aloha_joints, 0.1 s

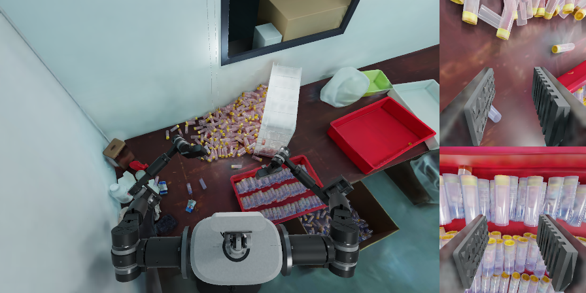R joints -48 67 46 -106 43 109 34, 461 -228 149, 15 5 -99, 30 -95 0, 39. L joints -129 -81 137 -86 -48 85 -47, 598 165 155, 7 -43 -90, -5 -90 43, 29. Camera -93 48 1462, 51 0 -86, -2 -100 -1
[-2.248, -1.417, 2.398, -1.508, -0.842, 1.478, -0.828, 0.37, -0.844, 1.165, 0.797, -1.843, 0.758, 1.903, 0.598, 0.49]

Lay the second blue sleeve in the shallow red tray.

done
